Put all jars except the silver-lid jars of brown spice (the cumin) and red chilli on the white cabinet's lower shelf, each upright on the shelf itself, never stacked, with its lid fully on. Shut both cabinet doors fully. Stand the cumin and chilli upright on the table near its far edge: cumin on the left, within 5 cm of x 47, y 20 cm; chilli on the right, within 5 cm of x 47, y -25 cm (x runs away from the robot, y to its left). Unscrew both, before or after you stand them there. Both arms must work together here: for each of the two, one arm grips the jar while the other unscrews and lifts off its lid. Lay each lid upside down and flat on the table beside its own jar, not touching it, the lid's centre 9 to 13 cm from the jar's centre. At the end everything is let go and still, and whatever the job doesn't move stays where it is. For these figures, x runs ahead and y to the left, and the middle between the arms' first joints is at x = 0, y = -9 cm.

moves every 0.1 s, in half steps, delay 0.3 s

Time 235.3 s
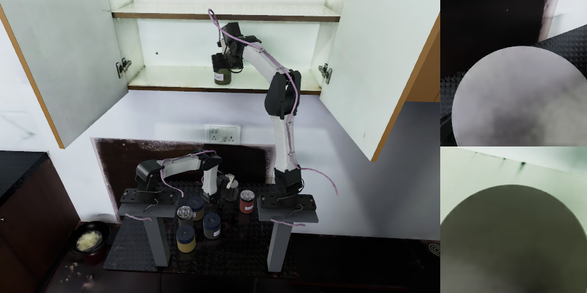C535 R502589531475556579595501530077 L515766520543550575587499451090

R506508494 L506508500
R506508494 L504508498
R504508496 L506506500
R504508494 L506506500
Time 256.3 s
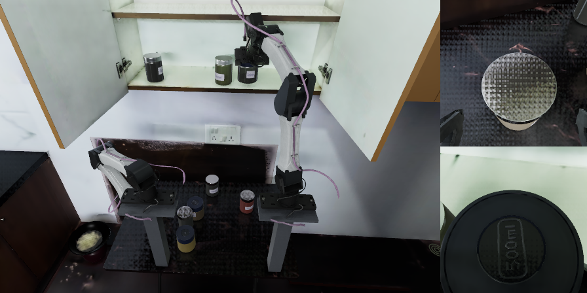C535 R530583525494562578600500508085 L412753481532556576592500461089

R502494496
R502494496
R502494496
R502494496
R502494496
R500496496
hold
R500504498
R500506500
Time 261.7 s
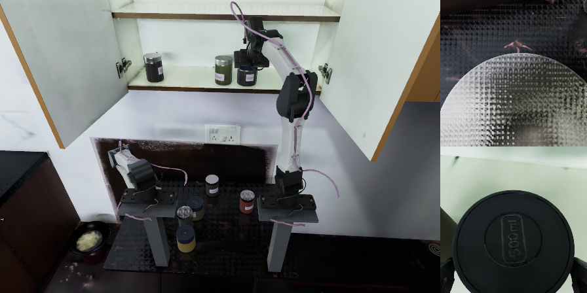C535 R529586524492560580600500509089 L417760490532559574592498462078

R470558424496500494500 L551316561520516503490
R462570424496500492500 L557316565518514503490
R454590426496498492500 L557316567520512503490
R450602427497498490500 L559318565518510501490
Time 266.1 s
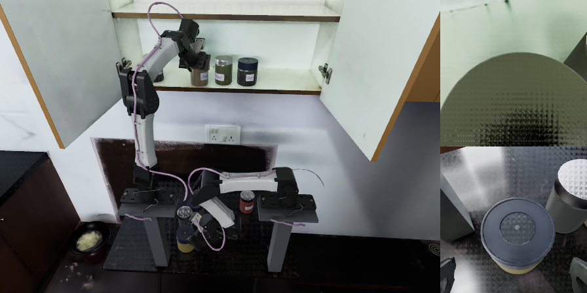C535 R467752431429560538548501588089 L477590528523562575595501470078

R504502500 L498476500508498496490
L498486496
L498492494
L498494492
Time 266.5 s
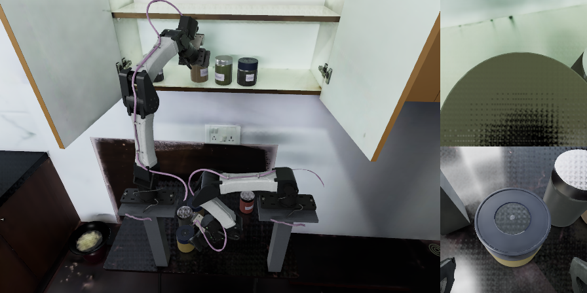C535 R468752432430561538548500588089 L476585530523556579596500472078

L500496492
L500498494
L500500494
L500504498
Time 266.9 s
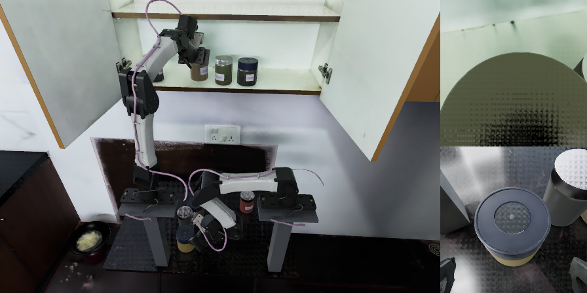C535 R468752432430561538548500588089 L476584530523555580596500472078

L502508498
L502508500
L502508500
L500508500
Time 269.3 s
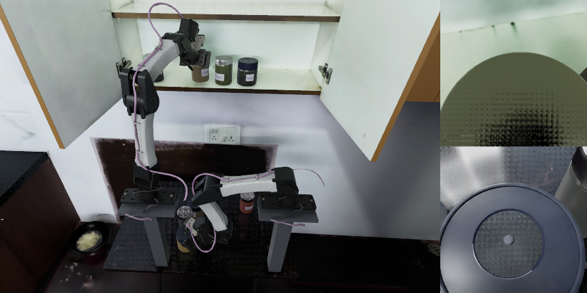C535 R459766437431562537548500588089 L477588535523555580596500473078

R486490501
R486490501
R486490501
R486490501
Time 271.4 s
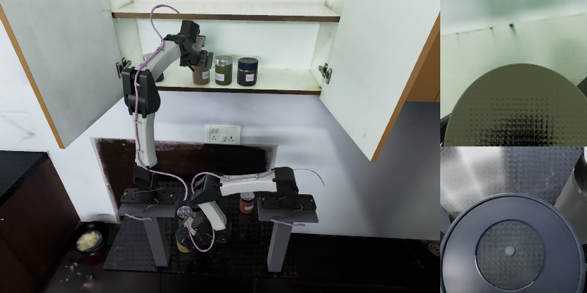C535 R457765437431562537548500588086 L478588536524553581596499472089

R480472503502502508490 L495512482494502504500
R462442506501502514490 L495508474494502504500
R458408508503502516490 L494512456492502504500
R451376514503504522490 L493522442488504505500
R467352514503508520490 L490536423484508505500
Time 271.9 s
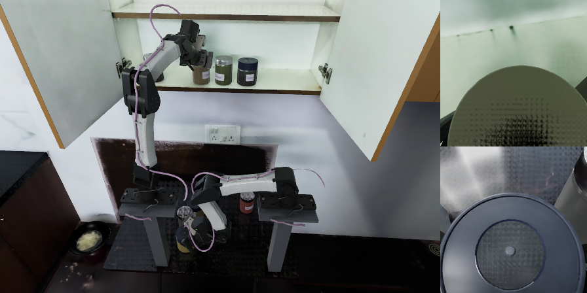C535 R458764437431562537548500588086 L478587535524553582596500472089

R487344517503512518490 L492542413482512505500
R511334525501518514490 L489550405480516507500
R526330531501524510490 L485554401480520507500
R536326540499530510490 L485568403478524507500
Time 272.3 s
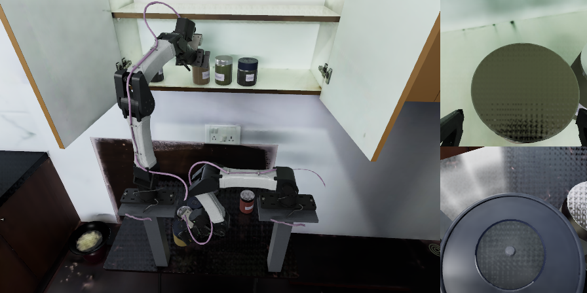C535 R456743438429559539549501587086 L474586523525555580595500470089

R540326548501534510490 L487578407476526509500
R551334557500538508490 L492590415474530507500
R565346559500538504490 L494598424474532507500
R577354562500538500490 L499604436478534503500
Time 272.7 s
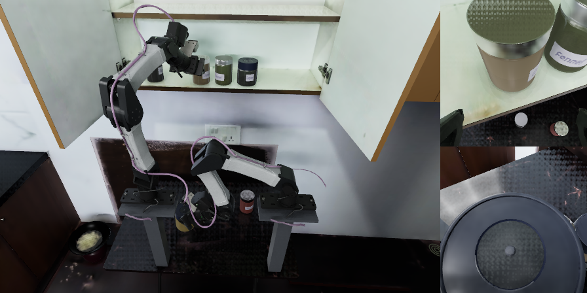C535 R461714442432557546557503582086 L470591507532560573592500460089

R583360562500538498490 L505600448484534501500
R587364563498536496490 L506612454486536497500
R593370563498532492490 L508622460488536495500
R603376563497530488490 L506638466490536491500
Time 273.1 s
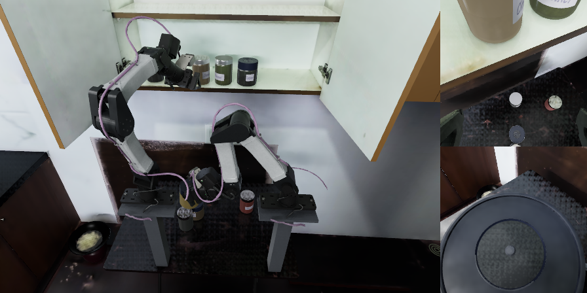C535 R469690449436554555568506573086 L468603497539566564586497450089

R609384560497528484490 L510644470493538490500
R615392554495526480490 L511654479493536488500
R616396548493522478490 L513658485493536486500
R610388546493520480490 L515654485495536484500
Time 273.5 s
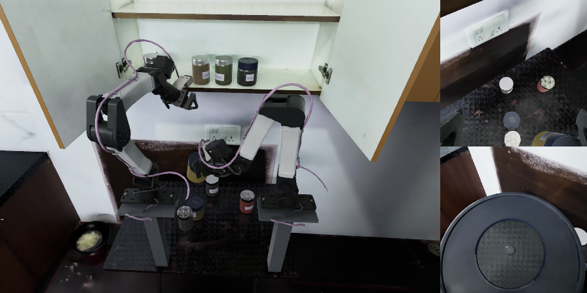C535 R481661460442548566578510561086 L465624491548570553579492439089

R606382539493516482490 L513652485497536484500
R605382531493514482490 L515646479501536482500
R605382527493514482490 L515642477503536482500
R603380521493514484490 L517638473503536480500
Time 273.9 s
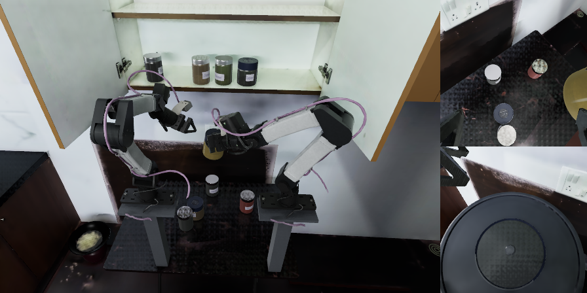C535 R498639470454549574587509549086 L464650487557571541570484430089

R603378517493514486490 L518636471505536480500
R601376513493514488490 L516634465505534482500
R602374511493514490490 L514634459507534482500
R602376511492514492490 L508630456509530484500
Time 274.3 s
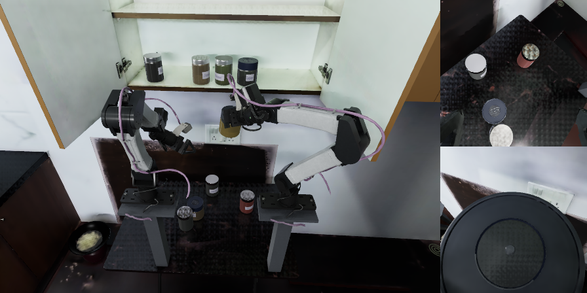C535 R518614478467551580593505536086 L464678483567569528557476421089

R597382513492516492490 L500628454511528485500
R597392517490516491490 L490622453515524487500
R597398521490514491490 L482620453517522487500
R595412527492514492490 L472616453521516489500
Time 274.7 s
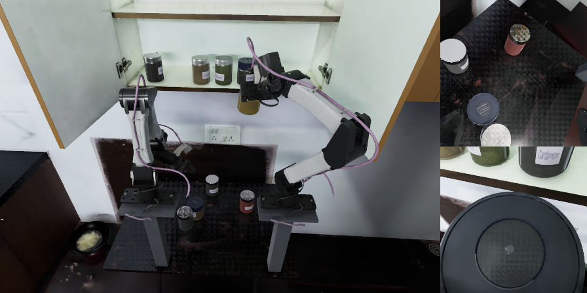C535 R534594482479550584597503523086 L463698477572567519547472417089

R589426531492512494490 L465614446522512491500
R580450536492508496490 L456608428520506495500
R576462546494508498490 L452604411516504495500
R573478558496508498490 L454598414518500497500
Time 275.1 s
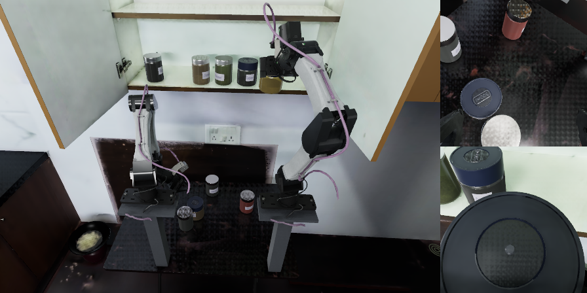C535 R554576488495552585600500506086 L456720473574565520543477413089

R571482568500508500490 L458596418520498499500
R570488580502506500490 L482578425516500497500
R570490588506506500490 L503564432510504495500
R555496593506504500490 L525546449508506494500
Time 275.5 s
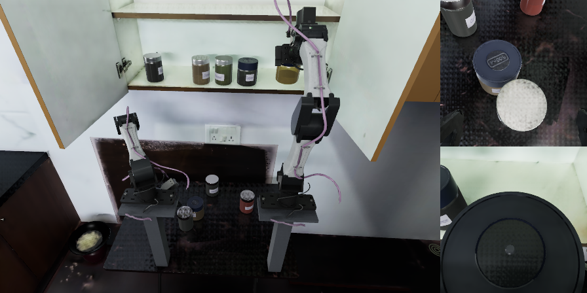C535 R569573497505555583600499495086 L442740468569564534551491414089

R543498596508502498490 L534536462508506492500
R526504587508500500490 L546522462501504488500
R520508575506498500490 L550512465497502484500
R513512557502498502490 L548498466493500482500
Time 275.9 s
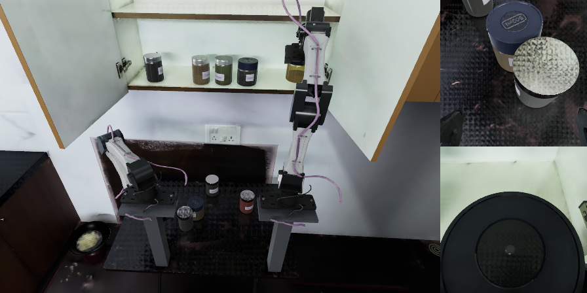C535 R581578512509560580599499489086 L436752466564564543551507414089

R510514545500498502490 L548492464489498479500
R504500530 L550488463487498477500
R503488520506498500490 L550488459485498475500
R501480514510498501490 L552486457485498475500
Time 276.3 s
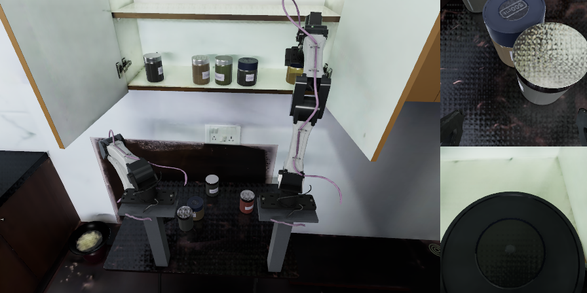C535 R582584519509563577599499489086 L435754467562565544550511414089

R501478514510498501490 L552486457483498475500
R501480514510498501490 L548486458485498477500
R501480514508498500490 L538486468487498481500
R499482512508498500490 L523490479493498488500
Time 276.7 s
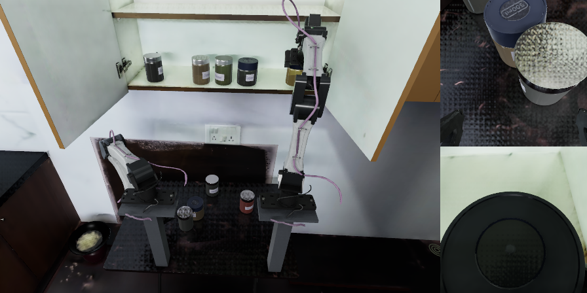C535 R583585520509564576599500489086 L438754465564563543550508414089

R499486510506498500490 L510494491496498494500
R500494506
R500498502
hold
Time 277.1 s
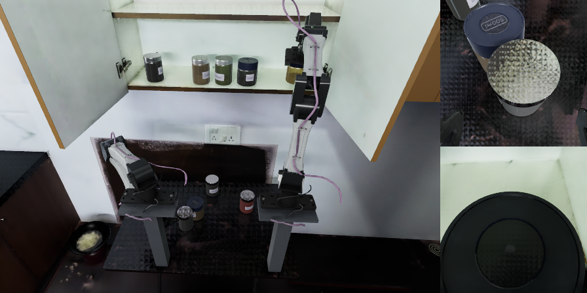C535 R583583521508561578599500489086 L442753462568560541551501414089

hold
hold
hold
hold
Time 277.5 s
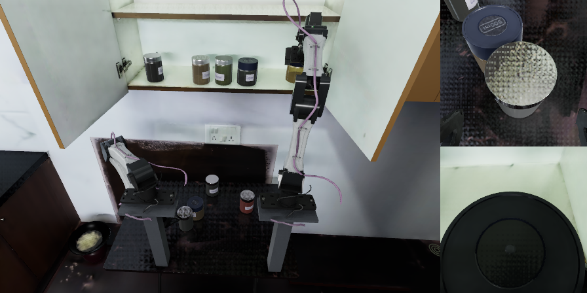C535 R583582522508561579599500490086 L442753461569560541551500414089

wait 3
R500506506 L500514504
R501508512 L502524506504502502500
R503516520 L507542510
R503518526 L507556518506500502500
R501520526 L511556527506500502500
R501522522 L512552533506498502500
R501526514 L514540537506496502500
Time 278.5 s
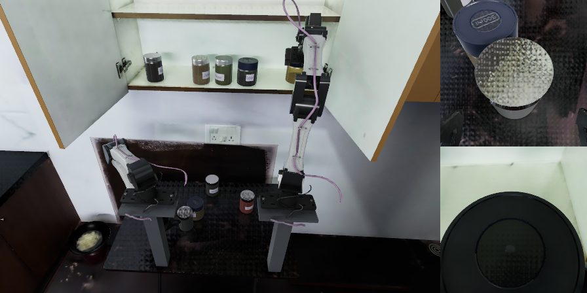C535 R583584524508561579599500490086 L444758460569560540550500413089

R501528510 L514530543506494504500
R500524506 L510520545508492504500
R498516502 L506516546508492506500
R498508500 L502510546506492504500
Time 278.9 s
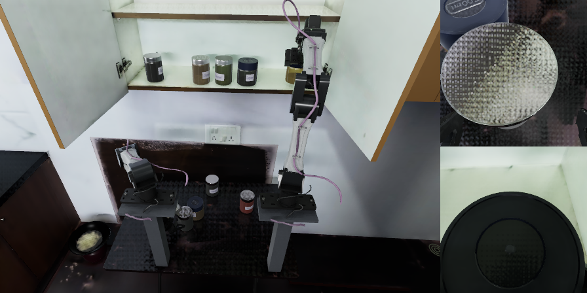C535 R584586526508561579599500490086 L449765461570561538548499413089

R498506498 L502506544506492504500
R498502496 L498504538506494504500
R496504496 L496504534506494504500
R496502496 L490504530506494504500
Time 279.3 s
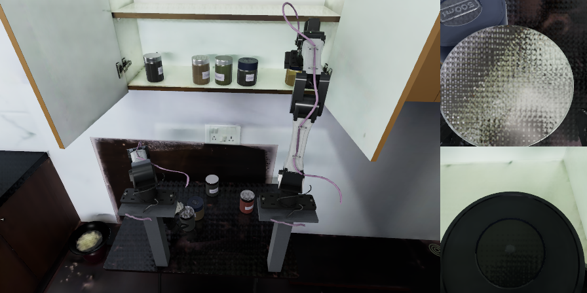C535 R584588527508561579599500490086 L453765464570560538549499413089

R496504496 L489506525506496506500
R498500494 L489506523506496506500
R498498494 L489508521506498506500
R496496492 L489508521506498506500
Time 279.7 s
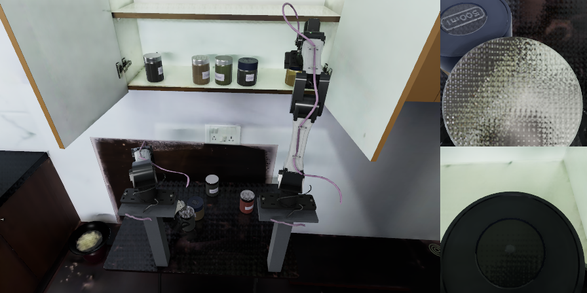C535 R584589527508561578599500490086 L454765465570559539550497414089

R496496494 L491506518506500506500
R496496494 L493504512504500506500
R500498496 L496502508
R500500496 L498500506
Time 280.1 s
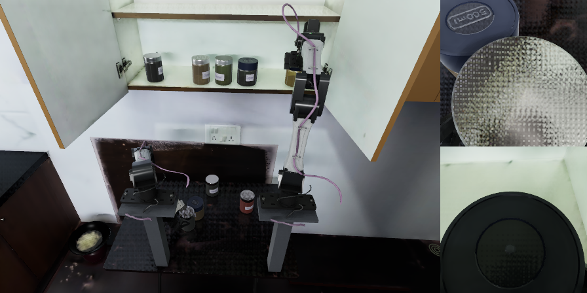C535 R584589527508561579600500490086 L453766467569560540551499414089

L498500504
L498498504
L500498504
hold
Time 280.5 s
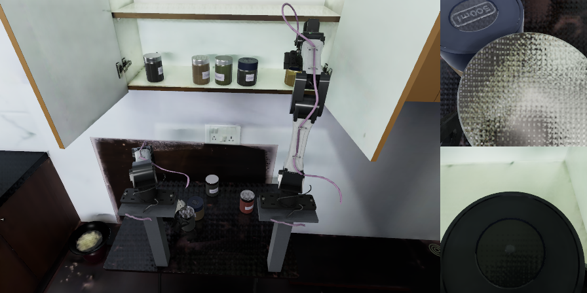C535 R584588527508561579600500490086 L453766467568561541551500414089

hold
hold
hold
hold
hold
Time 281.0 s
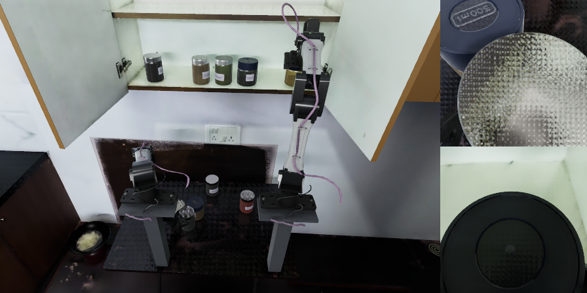C535 R584589526508561579599500490086 L453766467568561541551500414089

hold
L502500500
L506502498
L508500498
L512502497
L510502497
L508502496
L504502492
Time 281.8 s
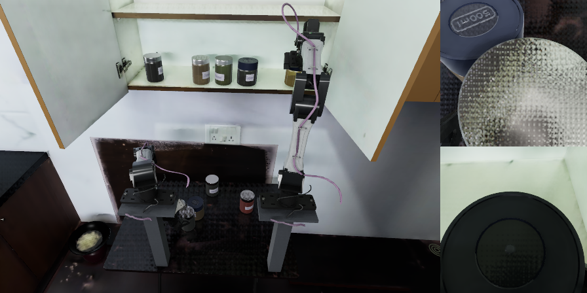C535 R584589526508561579599500490086 L454766468569560540550501413089

L501504490
L501504488
L501504486
L501504486
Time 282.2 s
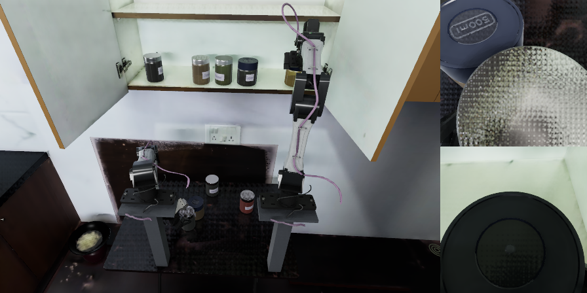C535 R584589526508561579599500490086 L455765469569560541550501414089

L501504486
L501504488
L503502490
L500502494
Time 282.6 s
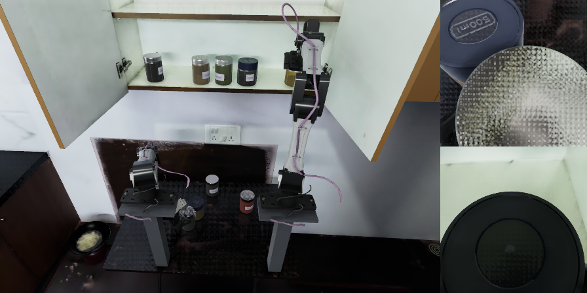C535 R584589526508561579599500490086 L455766468568560541551502414089

L500500496
L500500496
L500500496
L500500496
L500500496
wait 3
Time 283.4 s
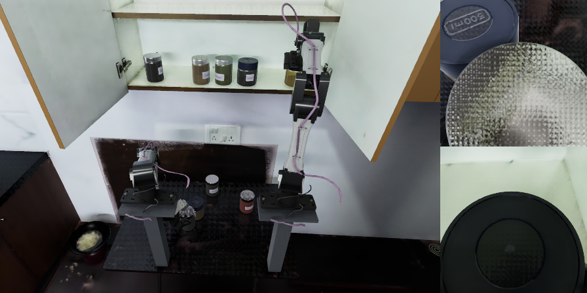C535 R584589526508561579599500490086 L455766468568561541551501414089

hold
hold
hold
R500500500500500500514 L500500502502500500460
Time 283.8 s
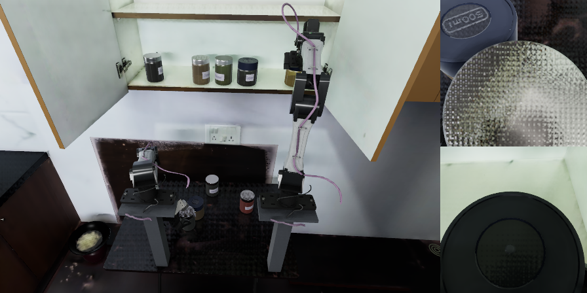C535 R584589526508561579599500490086 L455766467568561541551500414089

R502500500500500500505 L500500502502500500460
R500500500500500500505 L502500500502500500460
L502500500502500500460
R500508498 L502500500502500500460
R500510500
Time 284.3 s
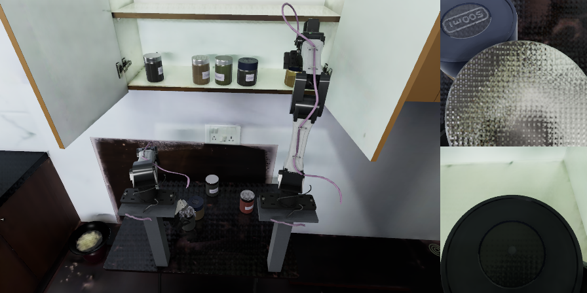C535 R584587527508560580599500490089 L455766467568561541551500414078

R500510492 L496486498502500498490
R499508482 L490470495506502498490
R498510468494500502500 L492440492504504496490
R494514454492500502500 L500412496506508494490
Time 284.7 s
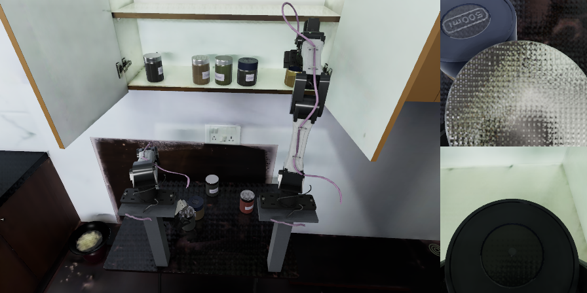C535 R584587527508560580599500490089 L455766467568561541551501414078

R485518441490500499500 L502376506510514495490
R477524433488500497500 L501354510514518495490
R466532428490498495500 L500330506512524493490
R456538428490496493500 L502320500510530491490
